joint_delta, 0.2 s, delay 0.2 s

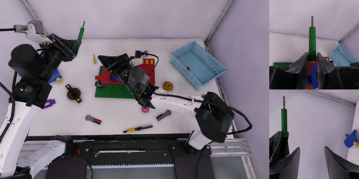R joints 54 96 61 44 19 72, 326 106 324, 81 57 15, 27 -13 -95, 45. L joints -11 59 64 -4 7 -29, 345 202 409, 95 -31 3, -28 -83 49, 14. Camera -89 -10 837, 47 -2 -88, -2 -100 1

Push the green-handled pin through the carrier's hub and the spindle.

R541575569462525351501 L535448547409457627486
